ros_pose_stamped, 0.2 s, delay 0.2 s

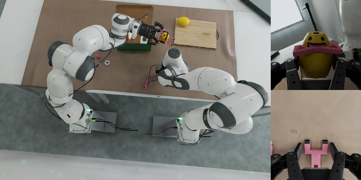R 309 -192 12, 0 0 -100, -5 -100 0, 64. L 451 -151 275, -31 -95 0, -89 29 -34, 59. Camera -141 -8 1182, 26 1 -97, 8 -100 1
right_pose: {position: {x: 0.3090, y: -0.1922, z: 0.0117}, orientation: {x: 1.000, y: -0.026, z: 0.002, w: 0.000}}
right_gripper: {position: 0.0644}
left_pose: {position: {x: 0.4507, y: -0.1514, z: 0.2748}, orientation: {x: 0.311, y: -0.635, z: 0.508, w: 0.492}}
left_gripper: {position: 0.0591}

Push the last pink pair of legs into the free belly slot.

right_pose: {position: {x: 0.3090, y: -0.1922, z: 0.0117}, orientation: {x: 1.000, y: -0.025, z: 0.003, w: 0.001}}
right_gripper: {position: 0.0092}
left_pose: {position: {x: 0.4504, y: -0.1514, z: 0.2750}, orientation: {x: 0.310, y: -0.635, z: 0.509, w: 0.491}}
left_gripper: {position: 0.0194}
